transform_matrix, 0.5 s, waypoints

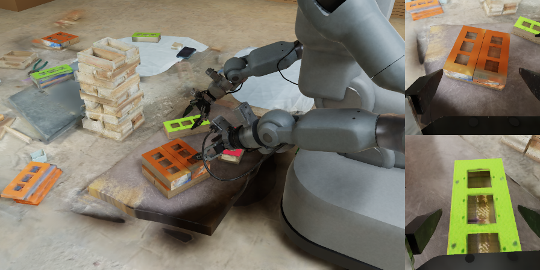R 533 -88 84, 46 55 -70, 76 -65 0, 101. L 300 209 229, 80 -12 -59, -13 -99 2, 101. Camera -144 1025 927, 39 -72 -57, -88 -47 0
right matrix: 0.452 0.762 0.464 0.533 0.532 -0.648 0.545 -0.088 0.716 0.001 -0.698 0.084; gripper: 0.101
left matrix: 0.584 -0.133 0.801 0.300 -0.059 -0.991 -0.121 0.209 0.809 0.024 -0.587 0.229; gripper: 0.101

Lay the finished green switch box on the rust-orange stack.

right matrix: 0.457 0.757 0.468 0.534 0.532 -0.654 0.537 -0.090 0.713 0.004 -0.701 0.078; gripper: 0.050
